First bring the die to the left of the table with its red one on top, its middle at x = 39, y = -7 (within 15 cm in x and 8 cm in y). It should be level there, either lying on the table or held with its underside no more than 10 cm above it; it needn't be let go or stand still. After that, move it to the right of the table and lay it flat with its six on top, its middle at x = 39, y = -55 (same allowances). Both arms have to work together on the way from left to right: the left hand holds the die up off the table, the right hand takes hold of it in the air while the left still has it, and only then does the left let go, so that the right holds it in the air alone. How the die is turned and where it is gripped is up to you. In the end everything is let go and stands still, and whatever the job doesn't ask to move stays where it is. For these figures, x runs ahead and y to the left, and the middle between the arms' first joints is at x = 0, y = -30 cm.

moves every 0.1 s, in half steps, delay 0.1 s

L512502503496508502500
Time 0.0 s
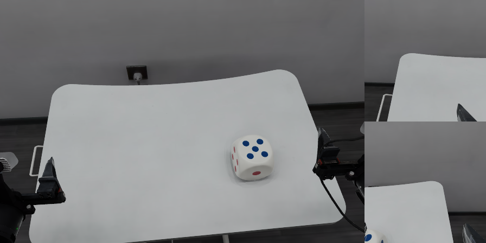C557 R572626328490521597599506509083 L427631315495526596600497506083

L522504504491514505500
L557504512487532511500
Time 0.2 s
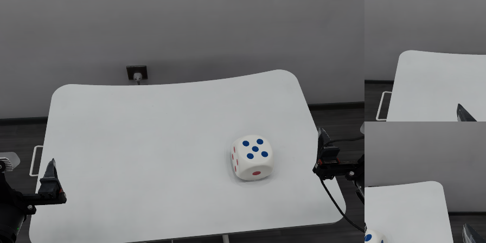C557 R572626328490521597599506509083 L429634315498531595600498503083

L586504520484546516500
L612506524484552518500
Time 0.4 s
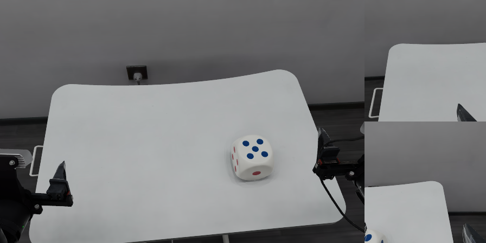C557 R572626328490521597599506509083 L437636316510539591599502488083

L621504530486552517500
L625504532488548515500
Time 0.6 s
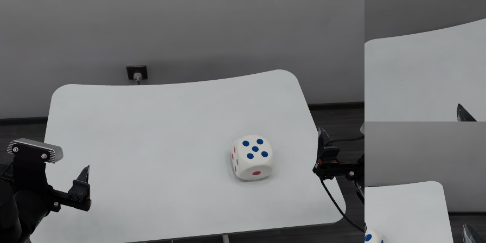C557 R572626328490521597599506509083 L449638318525547584595506468083

L625504534491546513500
L629504534491546513500
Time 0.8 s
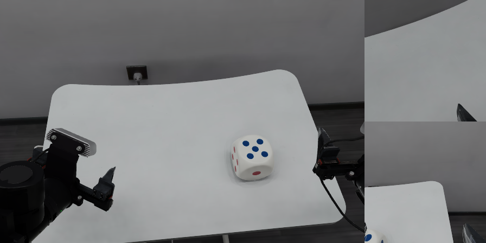C557 R572626328490521597599506509083 L461640321535554577588508454083

L631506535491546511500
L633512531491546509500
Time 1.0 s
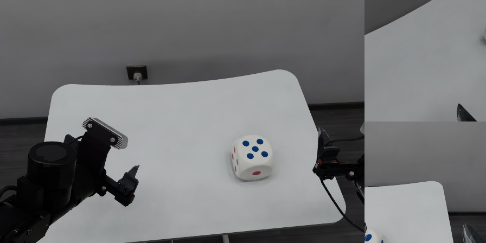C557 R572626328490521597599506509083 L474642324543559568580509441083

L634516527491546509500
L634518525491548509500
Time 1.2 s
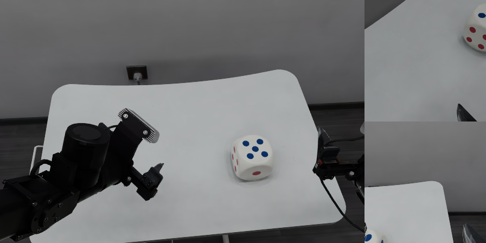C557 R572626328490521597599506509083 L487644327550563559570509430083

L632522523489550509500
L631528518487552511500
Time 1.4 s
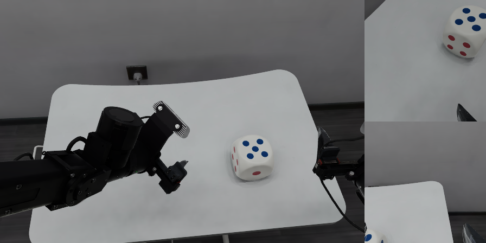C557 R572626328490521597599506509083 L500646331557567548558508419083

L629530516487554511500
L616534511487556511500
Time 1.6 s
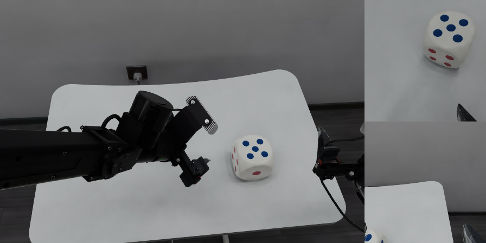C557 R572626328490521597599506509083 L513649333562571535544506410083

L602538505485556510500
L567532497487544507500
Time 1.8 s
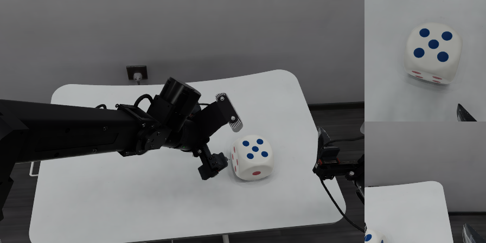C557 R572626328490521597599506509083 L521652335564573525532504405083

L538522488489532505500
L515508490496518502500
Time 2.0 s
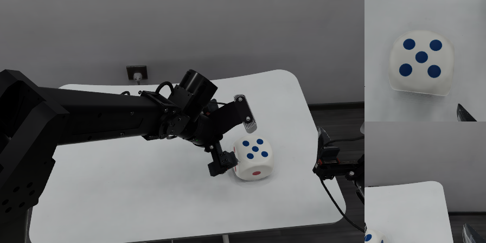C557 R572626328490521597599506509083 L527656335564576512518500402083

L507500493498510500500
L503496494
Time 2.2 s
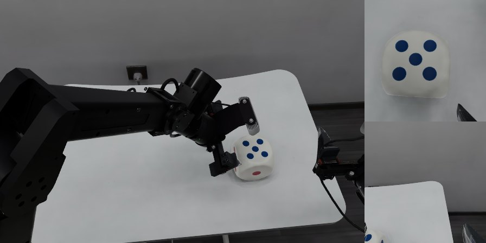C557 R572626328490521597599506509083 L528656335564576510515500401083

L503496494
L503496494
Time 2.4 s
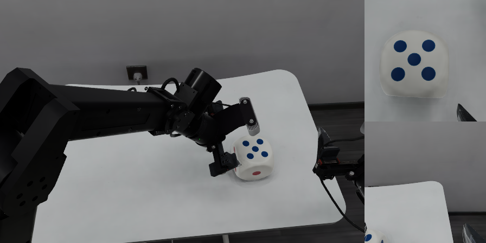C557 R572626328490521597599506509083 L528657335564576509515499401083

L502494496
L502496496
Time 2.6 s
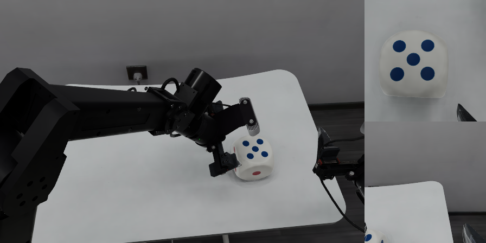C557 R572626328490521597599506509083 L528656334565576509514499401083

hold
hold
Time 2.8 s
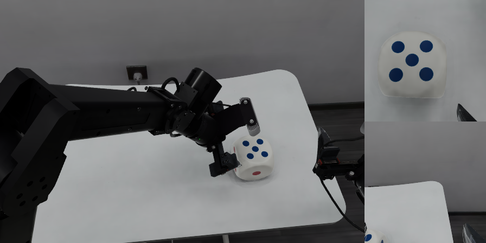C557 R572626328490521597599506509083 L528656334565576508514499401083

hold
L504506500
L510514501
L522530502500504498500
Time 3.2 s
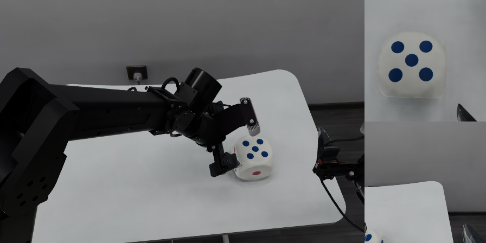C557 R572626328490521597599506509083 L528657334565576508514499401083

L532540504
L536542504
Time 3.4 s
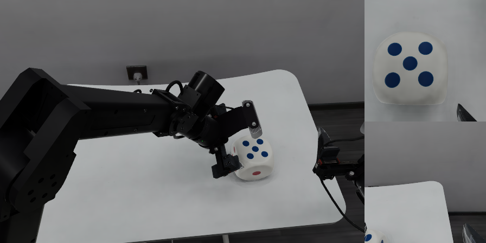C557 R572627328490521597599506509083 L531661334565576507512498401083

L540540504
L538536506
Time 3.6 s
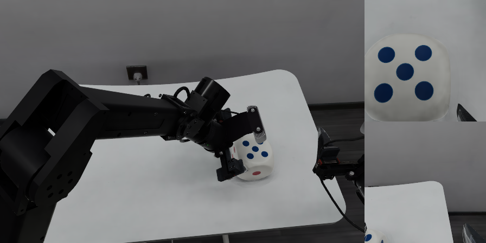C557 R572627328490521597599506509083 L534664334565575506511498401083

L532536506
L521524506
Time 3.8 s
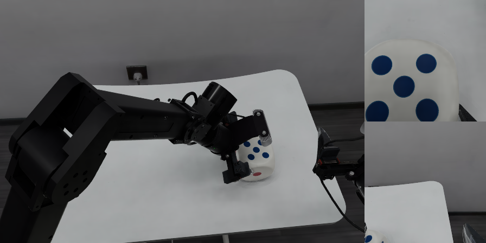C557 R572627328490521597599506509083 L538668335566575506511498401083

L513516506
L506506505
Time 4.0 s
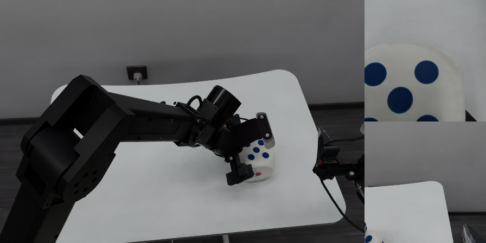C557 R572627328490521597599506509083 L539670335566575506511498401083

L502502504
L500500504500498500460
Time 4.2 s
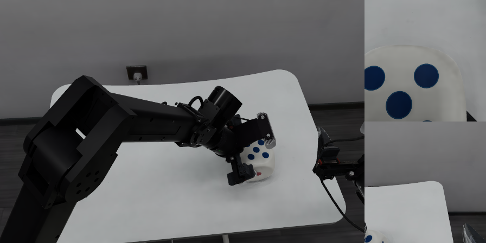C557 R572627328490521597599506509083 L539670335566575506511498401083

L500500504500498500460
L500500504500498500460
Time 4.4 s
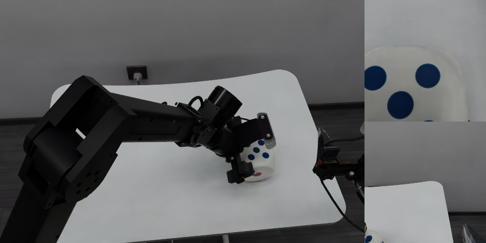C557 R572627328490521597599506509083 L539670335566575506511498401072

L498500504500498500460
L500500504500498500460
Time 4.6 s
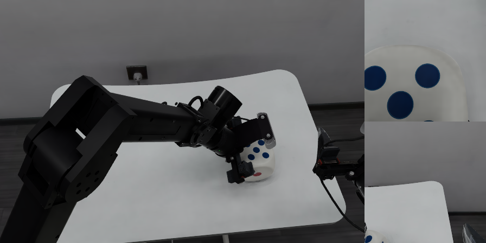C557 R572627328490521597599506509083 L539670335566575506511498401072

hold
L496490504496490496490
